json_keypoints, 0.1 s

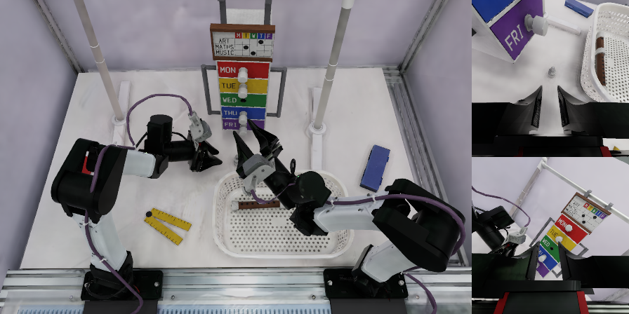R 282 -6 292, 66 63 41, 33 -73 60, 40. L 353 72 63, 26 -91 -32, -95 -30 7, 31. Camera -175 0 944, 51 2 -86, 0 -100 -2
{"right": {"points": [203.1, -82.3, 242.8, 272.2, 15.5, 273.7, 291.7, -27.9, 309.7]}, "left": {"points": [322.1, 181.2, 101.7, 328.8, 64.2, 65.2, 377.8, 79.4, 61.7]}}

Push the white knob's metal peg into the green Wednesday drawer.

{"right": {"points": [204.1, -82.0, 241.7, 273.1, 16.1, 271.8, 293.1, -27.6, 308.2]}, "left": {"points": [327.8, 165.1, 100.0, 328.7, 46.5, 68.4, 379.3, 58.3, 68.0]}}
